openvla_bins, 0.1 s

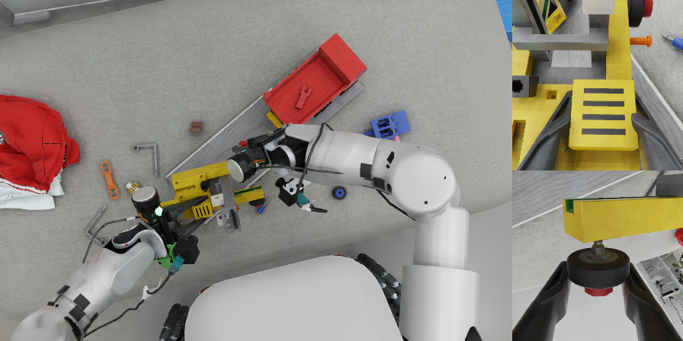R -17 -37 898, -54 -7 84, -77 45 -46, 29. L -87 65 917, 76 -45 46, 20 84 50, 28. Camera 1023, 1 -9 -100

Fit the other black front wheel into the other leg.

128 129 128 128 128 128 0 128 128 128 128 128 128 0
